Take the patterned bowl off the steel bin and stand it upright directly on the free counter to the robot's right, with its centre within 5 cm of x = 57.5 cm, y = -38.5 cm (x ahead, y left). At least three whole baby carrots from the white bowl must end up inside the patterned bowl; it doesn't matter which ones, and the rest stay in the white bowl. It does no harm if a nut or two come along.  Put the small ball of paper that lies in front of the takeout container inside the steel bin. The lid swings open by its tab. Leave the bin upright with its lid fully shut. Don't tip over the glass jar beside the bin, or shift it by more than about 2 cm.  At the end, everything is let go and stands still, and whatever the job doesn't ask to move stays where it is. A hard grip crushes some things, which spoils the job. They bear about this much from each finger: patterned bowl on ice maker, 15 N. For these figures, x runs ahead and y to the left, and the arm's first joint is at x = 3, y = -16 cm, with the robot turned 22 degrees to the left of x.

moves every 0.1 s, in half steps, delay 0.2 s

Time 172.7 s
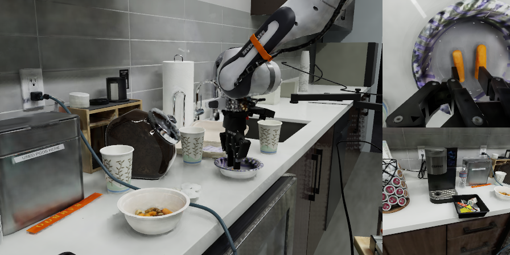C512 R531587507500600502543502410032e596461425

R510438483
R509460480
R508476479
R507488481
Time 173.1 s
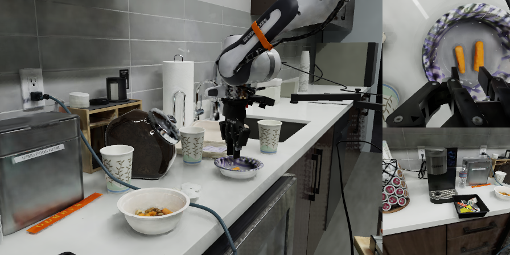C512 R531579508500600503543502410032e597460423

R507492481
R507492481
R507492481
R505490484
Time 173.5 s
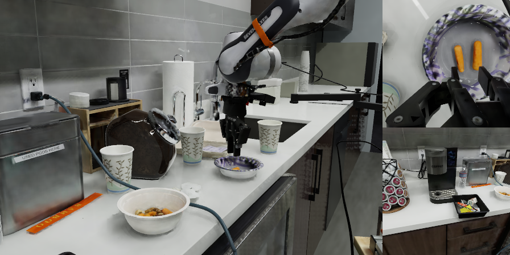C512 R531579507500600502542502409032e597459422

R504490489
R503492490
R504496493
R505502496
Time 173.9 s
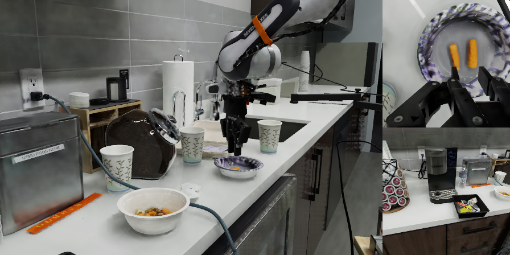C512 R532578506500600500542500409032e598459422

R504504498
hold
hold
hold
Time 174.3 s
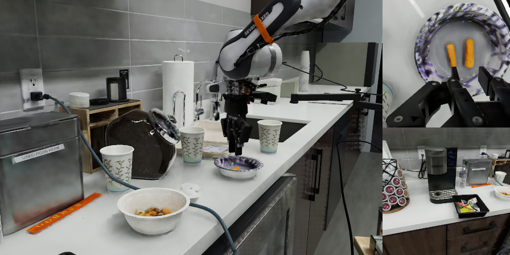C512 R532578505500600500543500410032e598458421

R498500503
R498500503
R498500503
R498500503
R496500502
R496500502
R498500503
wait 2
R487492479501492498500
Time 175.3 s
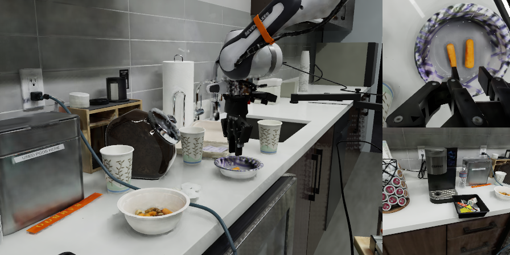C512 R532578505500600500543500410032e598458421

R474486453501486498500
R462478430501478498500
R459474414501476498500
R461472411501474498500
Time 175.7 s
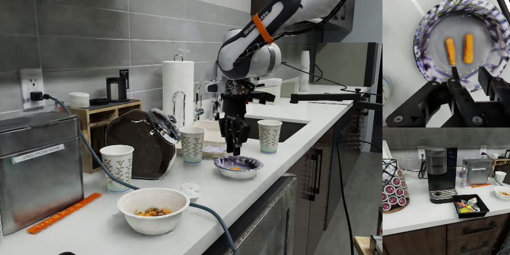C512 R528577501499600500548500412032e598458419

R466474411501474498500
R466476411499476497500
R468480412499476497500
R465482413499478497500
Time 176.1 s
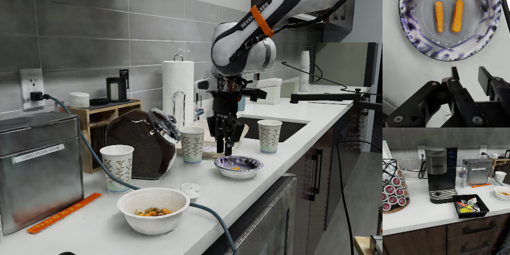C512 R521573488499600501559501419032e598455413

R463482412499478497500
R463482412499478497500
R460484413499478497500
R460486413499478497500
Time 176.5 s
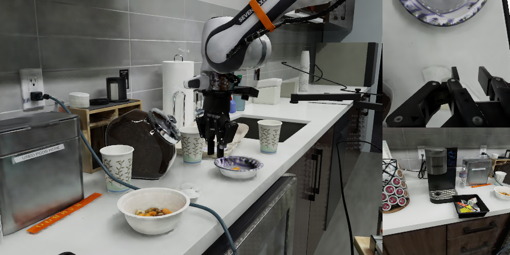C512 R514571476499600501568502427032e599453408

R461488415498478496500
R459490414498480496500
R458492416498480496500
R457492418498480496500
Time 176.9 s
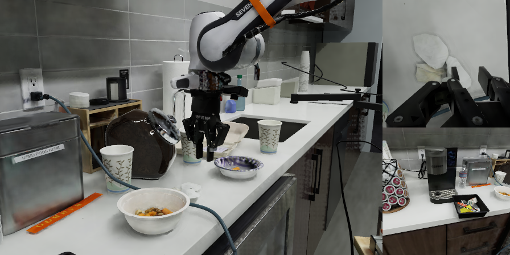C512 R506570463498600501576502435032e598453405

R457494418499482495500
R456496419500482496500
R454496423500484496500
R451500425500484496500
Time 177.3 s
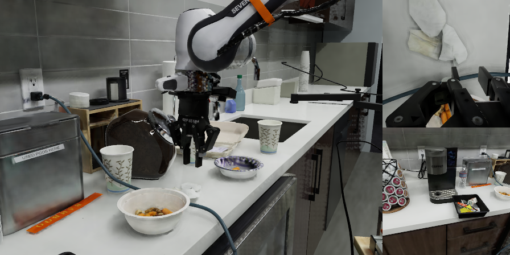C512 R498569450498600500582502443032e597452402

R447502428500486496500
R443506430500486496500
R438508432501486494500
R437512436501488494500
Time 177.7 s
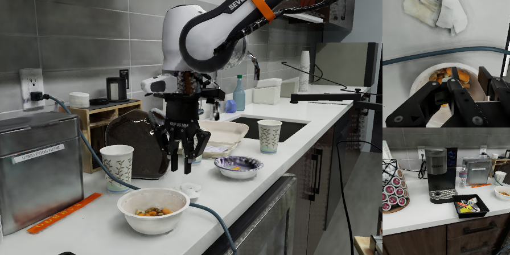C512 R492569437497600500588502452032e595453401

R440512444501490494500
R451510458501494494500
R456510468501496494500
R464508475501496494500
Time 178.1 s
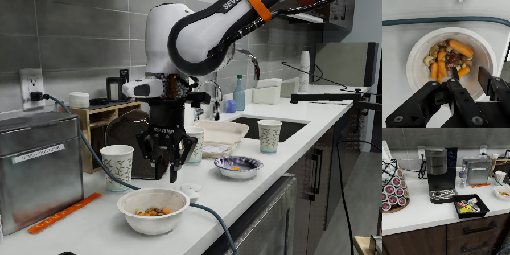C512 R484570426497600500591503459032e591454401

R468508479501498494500
R471506483502498492500
R476506486504500493500
R476506489503500495500
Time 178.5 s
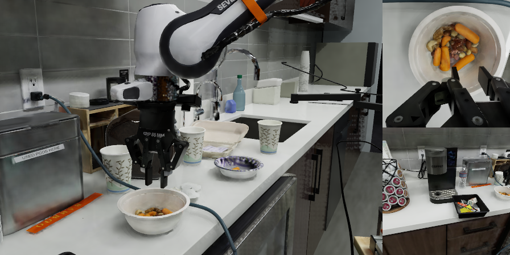C512 R480571422497600499593502463032e589455401

R480506491503502495500
R482506492503502495500
R479506492503502495500
R481506493501502494500
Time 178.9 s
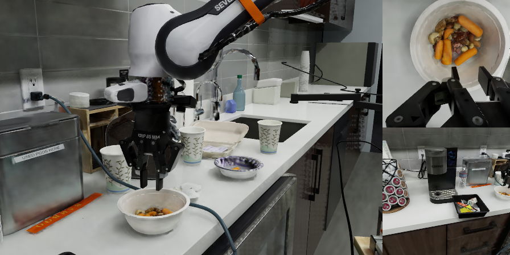C512 R479571420497600499593502464032e588456402

R483504497501502494500
R487504499501504494500
R489504503503504495500
R492504502504504493500
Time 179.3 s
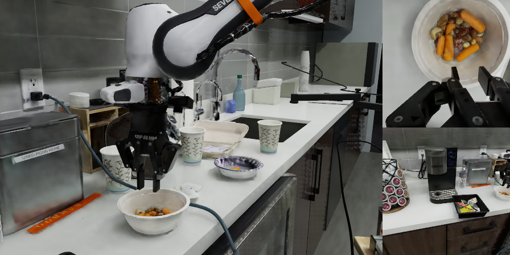C512 R477571418497600499594502465032e587456402

R492504502504504493500
R492504502503504495500
R492504502
R493504505
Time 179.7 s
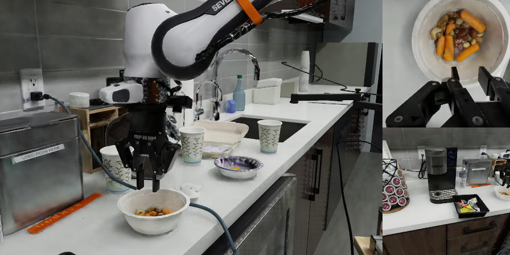C512 R477571418498600500593501465032e586457402

R497504505
R500502504
hold
hold
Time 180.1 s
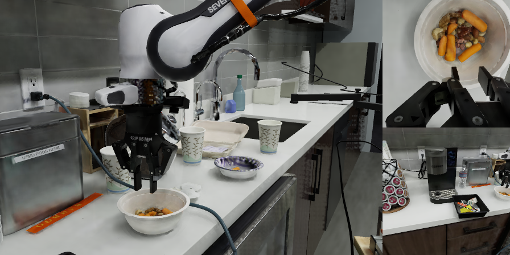C512 R476572419500600500593501463032e585457403

hold
hold
hold
hold
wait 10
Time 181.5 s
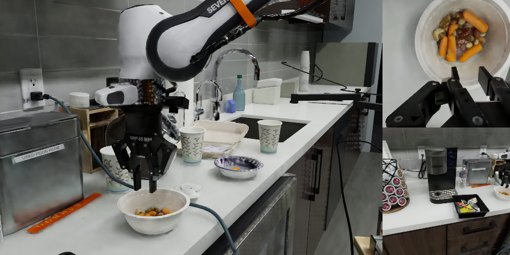C512 R476571419499600500593501463032e585457403

hold
hold
hold
hold
hold
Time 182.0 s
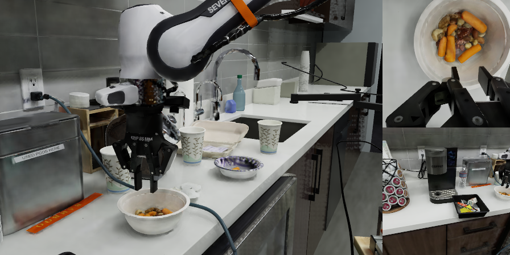C512 R476572419500600501593501463032e585457403

hold
R500504500500512500491
R503510499500526500491
R505514499500538500494
R504518498500546500500
R502520497499552502500
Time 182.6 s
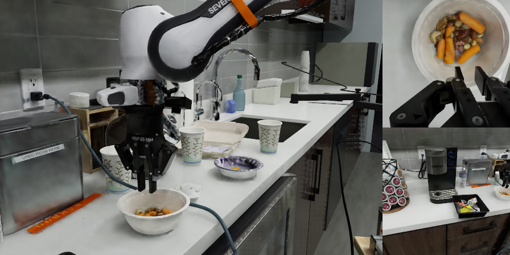C512 R477572419501600501589500455023e585457403

R500522496501554503500
R500522496500554504500
R501522494498554503500
R501522494498554503500
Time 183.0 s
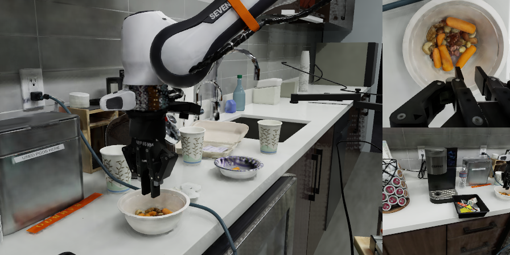C512 R479575420501600501575500434023e585457402

R501522494498554503500
R501524494498556503500
R501526491498556503500
R501532491498554503500
